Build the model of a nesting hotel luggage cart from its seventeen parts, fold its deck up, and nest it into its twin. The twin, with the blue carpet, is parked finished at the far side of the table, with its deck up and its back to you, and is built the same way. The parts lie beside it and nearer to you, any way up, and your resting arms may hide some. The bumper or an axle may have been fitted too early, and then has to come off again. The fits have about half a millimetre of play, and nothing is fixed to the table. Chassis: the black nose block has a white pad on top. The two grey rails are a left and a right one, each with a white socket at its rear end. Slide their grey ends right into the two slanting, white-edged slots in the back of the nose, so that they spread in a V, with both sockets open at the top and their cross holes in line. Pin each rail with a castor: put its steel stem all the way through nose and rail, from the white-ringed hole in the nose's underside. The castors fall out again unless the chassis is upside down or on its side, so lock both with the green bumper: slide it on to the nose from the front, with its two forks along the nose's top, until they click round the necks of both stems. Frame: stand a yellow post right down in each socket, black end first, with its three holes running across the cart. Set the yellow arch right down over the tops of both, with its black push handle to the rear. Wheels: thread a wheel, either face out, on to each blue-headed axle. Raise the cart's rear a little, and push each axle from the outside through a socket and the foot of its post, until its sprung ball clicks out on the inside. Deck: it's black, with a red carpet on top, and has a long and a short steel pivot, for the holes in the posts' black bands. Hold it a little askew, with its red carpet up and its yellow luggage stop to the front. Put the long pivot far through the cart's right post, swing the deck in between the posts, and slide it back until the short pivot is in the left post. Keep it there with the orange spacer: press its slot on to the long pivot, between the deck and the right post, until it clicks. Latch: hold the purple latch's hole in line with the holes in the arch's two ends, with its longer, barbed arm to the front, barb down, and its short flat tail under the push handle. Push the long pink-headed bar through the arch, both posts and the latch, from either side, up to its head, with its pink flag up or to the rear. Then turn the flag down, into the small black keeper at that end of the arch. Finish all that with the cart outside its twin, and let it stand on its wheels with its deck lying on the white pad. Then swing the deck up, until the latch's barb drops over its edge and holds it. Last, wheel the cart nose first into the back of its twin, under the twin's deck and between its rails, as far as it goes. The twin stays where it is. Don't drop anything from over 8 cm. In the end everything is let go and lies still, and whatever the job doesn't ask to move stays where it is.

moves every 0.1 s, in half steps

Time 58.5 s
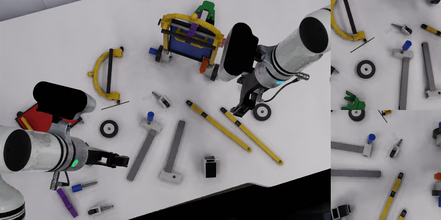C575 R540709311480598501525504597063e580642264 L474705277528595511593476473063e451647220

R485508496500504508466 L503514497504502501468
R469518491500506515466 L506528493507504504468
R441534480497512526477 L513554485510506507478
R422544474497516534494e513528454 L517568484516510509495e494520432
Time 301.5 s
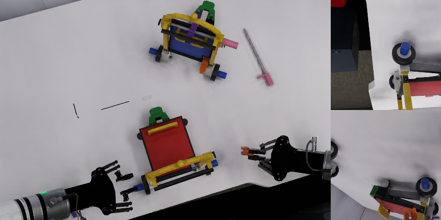C575 R543712278410539520498542409007e616644222 L487711265581552528468499595023e416620218

R424512417573476508494 L537520502504508495500
R415522418580484497494 L533518507
R419528432569492492494 L519510507
R431528450555498488494 L505502505
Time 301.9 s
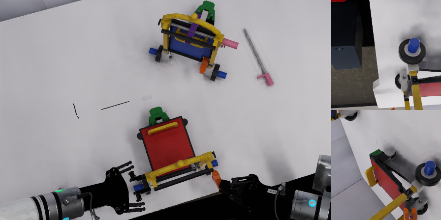C575 R528717264408530527511583445007e602649212 L492714265582550526470500595023e420624220

R450524480538500490494 L496500505
R461524498522502494494e477508508 L497500503
R477520516511502499494e496510530 L497500503
R487516525 L497500503
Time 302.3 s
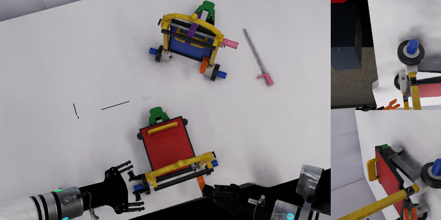C575 R522721263410529532514590458007e597650212 L492714265582550526470499595023e420624220

R497508520
R496500507
hold
hold
L511506505
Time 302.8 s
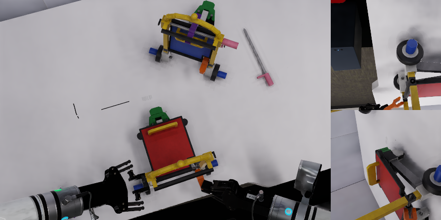C575 R521722265410528532514590458007e597651215 L492714266582551526470499595023e421625220

L523514508500498500500
L529514508500498500494
L525514507500498500494
L513508504500500500495
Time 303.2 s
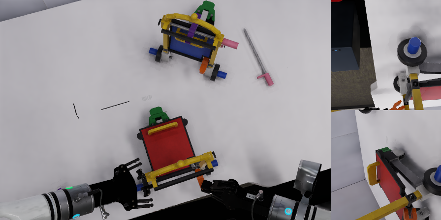C575 R521722265409528532514590458007e597651215 L496717267582551527470498595018e423627221

L506502502
L499502502500500500482
L500502500500500500482
L501500498500500500491
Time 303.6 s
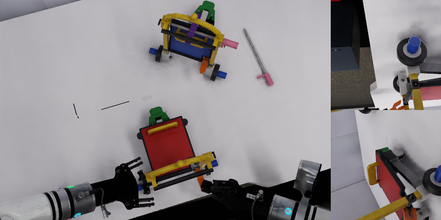C575 R521722265409528532514590458007e597651215 L496717267582551527470498595010e423627221

L501500498500500500491
L501500498498500499491
hold
hold
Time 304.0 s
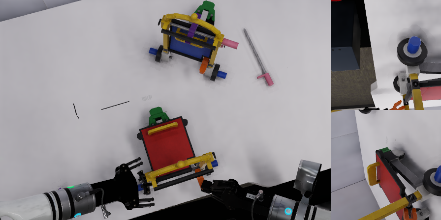C575 R521722265409528532514590458007e597651215 L497717267582551527470499595010e423627221

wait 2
R499502502
R497504503
R497504503502502501494
R497502503
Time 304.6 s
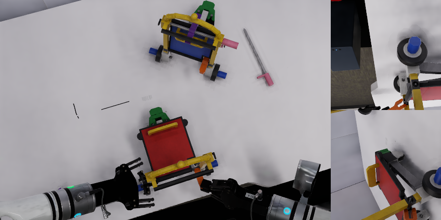C575 R521723266410528532513590459008e596651216 L497717267582551527470499595010e423627221

R497502503
R498500506
R499502504e511500513
R499502504e513500514
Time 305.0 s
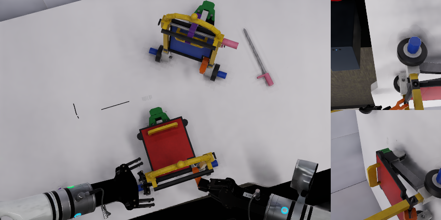C575 R520723266410528533513590459008e596652217 L497717267582551527470499595010e423627221

R505504505
R503504505
R501504504
R500502506
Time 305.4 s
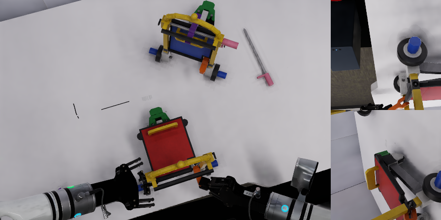C575 R520723267410528533513590458008e597652219 L497717267582551527470499595010e423627221

R498500506
hold
hold
Re506500508
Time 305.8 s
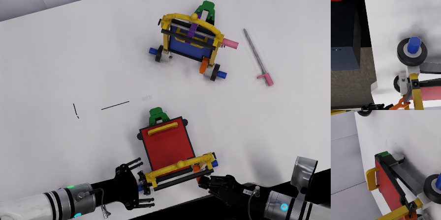C575 R520723267410528533513590458008e597652220 L497717267582551527470499595010e423627221

Re506500508
R503502503
hold
hold
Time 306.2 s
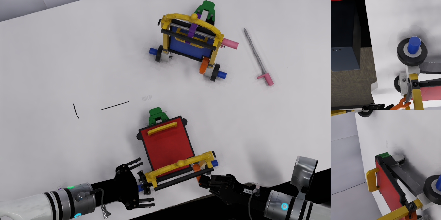C575 R520723268410528533513590459008e598652220 L497717267582551527470499595010e423627221

hold
hold
hold
hold
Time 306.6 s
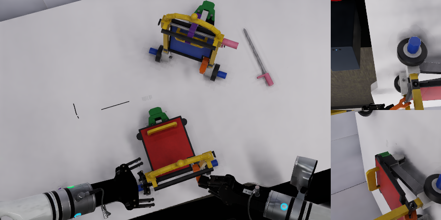C575 R520723268410528533513590459008e598652220 L497717267582551527470499595010e423627221

hold
R501502504
R500504508500498500494
R499504510
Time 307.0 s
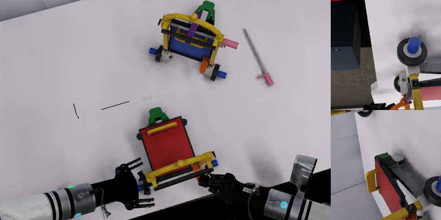C575 R520724269409528532513590459008e597652222 L497717267582551527470499595010e423627221

R499504510500496500494
R498504508
R500504508
R500504506
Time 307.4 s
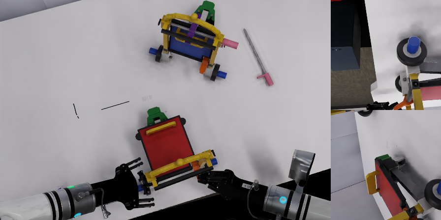C575 R520724270409528531514590459008e597652225 L497717267582551527470499595010e423627221

R498504506
hold
hold
hold
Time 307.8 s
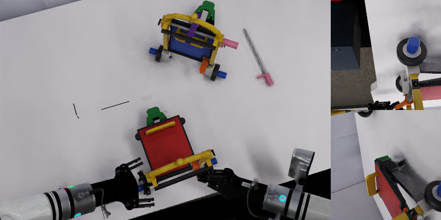C575 R519725271409528531514590459008e596652227 L497717267582551527470499595010e423627221

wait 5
R500500500500500500514
R500500500500500500507
R500500500500500500505
hold
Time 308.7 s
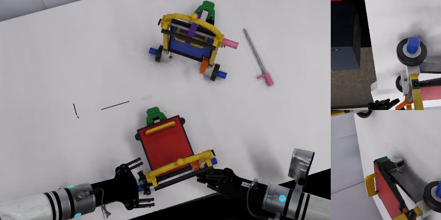C575 R519725271409528531514590459015e596652226 L497717267582551527470499595010e423627221

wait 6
L500500500500500500514
L500500500500500500512
L500500500500498500510
hold
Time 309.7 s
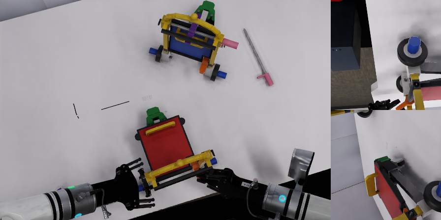C575 R519725271409528531514590459015e596652226 L497717267582551527470499595021e423627221

hold
L497500503
hold
hold
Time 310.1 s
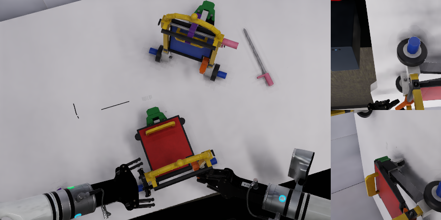C575 R519725271409528531514590459015e597652226 L497717267582551527469499595021e423627221

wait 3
R518494495 L485490496
R534488489 L470480490500502500500
R557488505510500486514 L452478487496496505506
R564484524522500475514 L449480482491490510506
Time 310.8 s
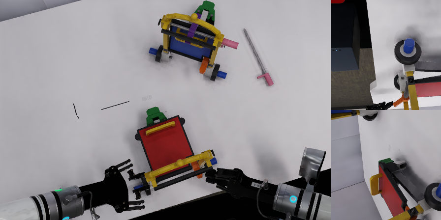C575 R526722272410531532519591464022e603650220 L490713265580552528467500595024e418622218

R581476558538500454509 L447492483482474520500
R591474577546498440500 L446502487476462527500
R602478595554494432500 L441504488475450528500
R604492595554490426500 L434506490477444531500
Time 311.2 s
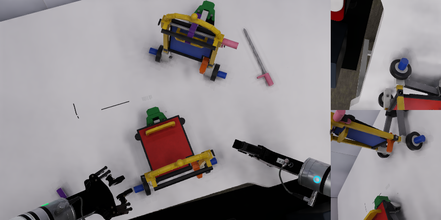C575 R543718288427553543557582494028e617642213 L480713263560570539441505581026e410611209

R601516599550486425500 L433512486474438526500
R597534600548482424500 L433514488475434522500
R590558595543482429500 L428524490469430514500
R582564595542478431500e454540525 L431530495464428509500
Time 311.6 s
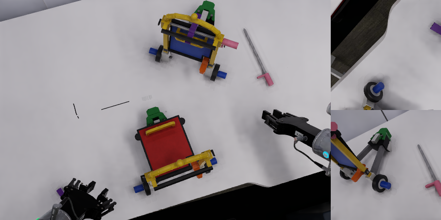C575 R563726308454568556588540524028e624638223 L466716262529585545410508542026e410615196

R570570577530482438500 L428538505460426503500e524550504
R551568556521486448500 L431540508457426498500e524546532
R532550540514490464500 L429544507459422499500
R519532530508494477500 L432542514463424504500
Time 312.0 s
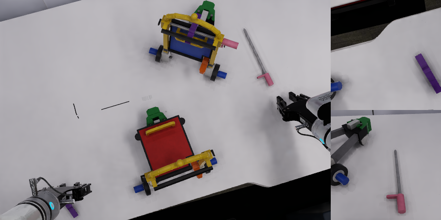C575 R574738319472572563593505536028e612646225 L450725264507596528402511485026e415624202

R508514515503498488500 L442538513469432506500
R501506504 L449532513475438508500
L464522509483456508500
L477514508490472507500
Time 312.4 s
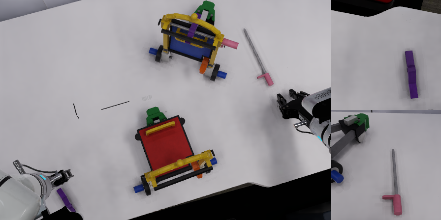C575 R574739321474573564593502536028e610648226 L440730266493599512415501448026e420629213

L493508504495486503500
hold
hold
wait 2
R486498513 L507512490
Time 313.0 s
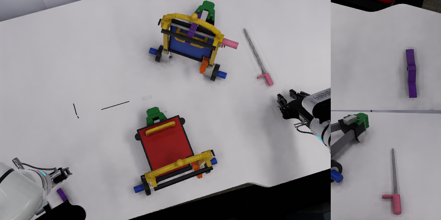C575 R575739321474573564593501536028e609648226 L439731266492599511417500444026e422630214

R472494525 L515524477
R460496532 L519534470
R460502532502500501500 L520536474
R471510529 L511534484
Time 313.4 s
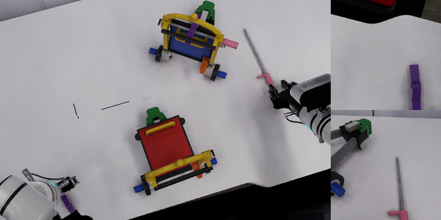C575 R569739327475572564593501536028e603650230 L442738261492599511417500444026e424633212

R477514525 L504532493
R488518522500500500493 L500528500500500500493
R488518520500500500493 L500528500500500500493
R495510511500500500495 L500518500500500500495
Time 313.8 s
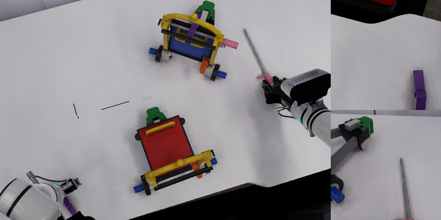C575 R566743331475572564593501536022e601650236 L442743261492599511418500443020e426635212

R496500505 L501506498
R500498500500500500479 L501500498500500500480
R500500500500500500479 L501500498500500500480
R500500500500500500489 L501500498500500500489
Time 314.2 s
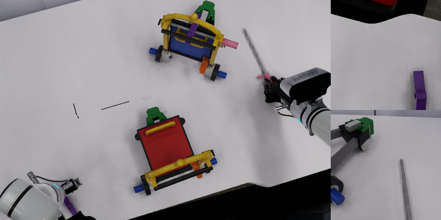C575 R566743331475572564593500536012e601650237 L443743261492599511418500443011e426636212

R500500500500500500489 L500500500500502500489
R500500500500500500489 L500500500500502500489
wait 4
R500482500 L500482500
R500462500 L500464500
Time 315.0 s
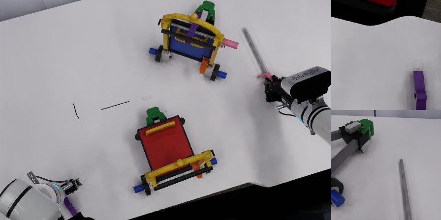C575 R566740332475572564593500536013e602650235 L443741261493599511417500444011e425634212

R499450489499490498490 L502448509501504498490
R498448477496478493490 L507440519499508496490
R508446465496458484490 L519424543501520488490
R510444455497444482490 L530414558500530484490
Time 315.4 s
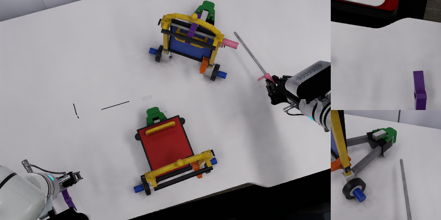C575 R564729326466576556583496556013e611646234 L446728266500599511411505454011e421628215

R518440449498436483490 L536400572503536480490
R519436447502432484490 L541394576506540477490
R516432449507430490490e590396550 L551398577506534479490
R514432448508430494490e561416534 L563404571503528482490
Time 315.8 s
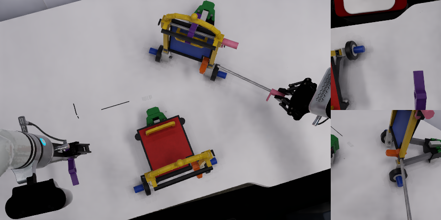C575 R565717313449578536543487589013e631629242 L456708281518598512404520480011e419617225

R516432450511434499490 L594424559496516491490
R507434446513432504490 L612444546492504500490e560464598
R506438440514436508490 L636470527487496509490e591470606
R506436441517436513490 L634486518483486516490
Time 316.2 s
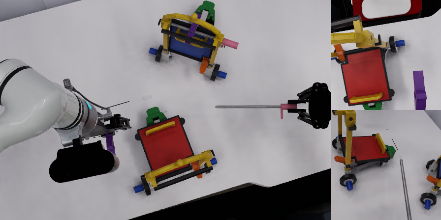C575 R566703302434573515495475597012e635622243 L478698289516599505404516477011e433611243

R504446447517446513490 L634496512484486519490
R502452457515456514490 L628496511485488517490
R491466466511468511490 L601498501488490513490
R482476474508478508490 L581498493491492510490
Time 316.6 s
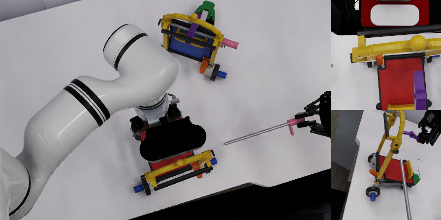C575 R566695294425567502470464588012e636621244 L500698291505600496406504467011e459608256

R472488482505490505490 L553498481494496507490
R466494487 L539498471497498503490
R479500492 L522500467
R493500496 L515502467
